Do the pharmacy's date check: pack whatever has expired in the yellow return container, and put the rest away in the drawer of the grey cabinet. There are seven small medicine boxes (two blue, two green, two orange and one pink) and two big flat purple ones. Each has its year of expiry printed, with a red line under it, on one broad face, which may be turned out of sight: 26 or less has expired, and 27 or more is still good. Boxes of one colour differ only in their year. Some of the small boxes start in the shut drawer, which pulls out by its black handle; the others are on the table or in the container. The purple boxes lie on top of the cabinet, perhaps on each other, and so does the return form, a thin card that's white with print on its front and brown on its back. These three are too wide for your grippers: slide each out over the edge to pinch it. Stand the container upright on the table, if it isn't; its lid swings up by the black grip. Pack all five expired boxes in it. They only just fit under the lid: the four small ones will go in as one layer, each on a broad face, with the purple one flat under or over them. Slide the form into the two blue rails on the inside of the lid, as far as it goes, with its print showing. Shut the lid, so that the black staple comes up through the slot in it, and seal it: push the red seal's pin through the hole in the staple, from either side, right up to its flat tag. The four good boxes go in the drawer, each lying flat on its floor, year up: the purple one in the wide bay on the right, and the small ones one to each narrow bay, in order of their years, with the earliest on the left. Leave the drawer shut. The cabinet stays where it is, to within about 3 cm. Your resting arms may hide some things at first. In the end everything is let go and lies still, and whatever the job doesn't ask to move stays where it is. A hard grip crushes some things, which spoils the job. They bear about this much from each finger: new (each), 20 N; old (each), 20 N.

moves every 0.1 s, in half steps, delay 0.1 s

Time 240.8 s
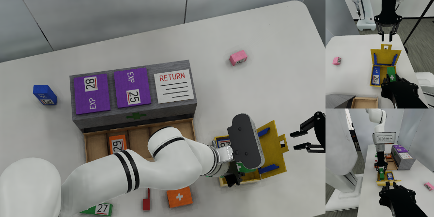C570 R569687297425566489485500599021e621617257 L543708286549587509517501402028e458616258

L512504500500508500500
L510504500498504500500
L507502497
hold
hold
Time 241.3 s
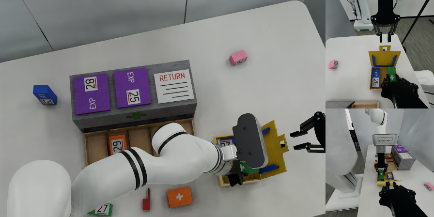C570 R569687297425566489485500599021e621617257 L545708286549587507513500401028e461618258

hold
L504508501
L504516501500502500500
L504522499
L502526498
L500526498
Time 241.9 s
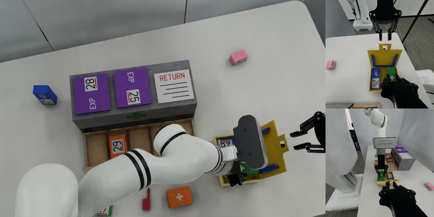C570 R569687297425566489485500599021e621617257 L546712286549587506512501401028e463620257

L500526498
L502526498
L502526498
L500514498498500498514
L500504498498500498506
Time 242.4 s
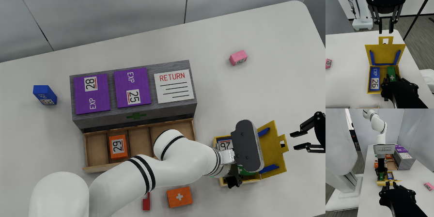C570 R569687297425566489485500599021e621617257 L546718286549587506511501401029e465624254

Le501492504
Le501490504
L497500504
L497500504
hold
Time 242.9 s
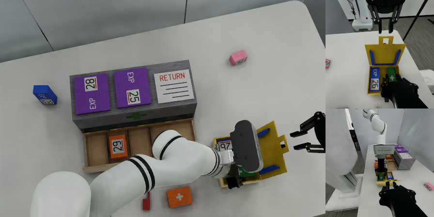C570 R569687297425566489485500599021e621617257 L546718286550586506511500401034e465623255

L500490502
L500480502
L499484508502500500494
L495492515502500502494
L495496519500500502488
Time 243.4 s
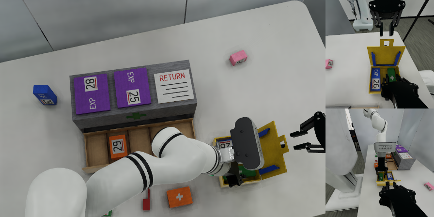C570 R569687297425566489485500599021e621617257 L545716287550587506512500401030e464621256

L499494518500500500488
L502494514500500500488
L501494516500500498489
L501496508498500498491
L502498500498500500493
